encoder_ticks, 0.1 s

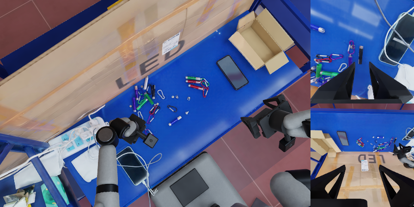R joints 53 81 115 -138 24 -68 -92, 269 -246 326, 54 1 -84, -2 100 0, 89. L joints -50 27 -55 -70 -29 -40 -79, 457 87 55, -19 -6 -98, -36 93 1, 36. Camera 316 97 1102, 19 -13 -97, -58 -82 0
2646,2972,3357,473,2326,1276,1002,89,1484,2350,1426,1256,1713,1596,1145,36

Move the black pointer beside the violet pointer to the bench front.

2646,2972,3357,473,2326,1276,1002,89,1489,2345,1432,1263,1711,1589,1146,27
